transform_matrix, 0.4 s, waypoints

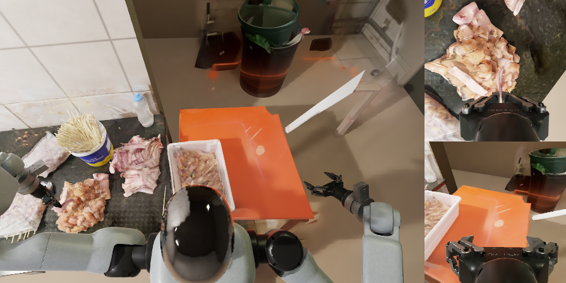R 298 -459 237, 74 33 -59, 38 -92 -3, 102. L 229 612 157, -14 -14 -98, -69 -70 19, 6. Camera -91 -23 1201, 51 -1 -86, -3 -100 0
right matrix: 0.559 0.383 0.735 0.298 0.205 -0.923 0.326 -0.459 0.803 -0.031 -0.595 0.237; gripper: 0.102
left matrix: 0.713 -0.688 -0.136 0.229 -0.701 -0.699 -0.138 0.612 0.000 0.194 -0.981 0.157; gripper: 0.006

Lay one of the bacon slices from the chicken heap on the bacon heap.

left matrix: 0.384 -0.895 -0.228 0.325 -0.923 -0.375 -0.086 0.486 -0.008 0.243 -0.970 0.176; gripper: 0.003
